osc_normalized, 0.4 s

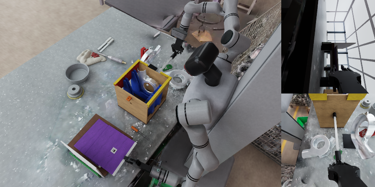R 310 -344 141, 1 26 -97, 100 -4 0, 6. L 175 415 87, 98 19 0, 0 0 100, 30. Camera -27 595 1090, 31 -46 -83, -83 -56 0

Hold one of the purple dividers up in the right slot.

[0.000, 0.000, 0.000, 0.000, 0.000, 0.000, 0.80, 0.076, -0.007, -0.001, 0.000, -0.001, -0.003, 0.09]
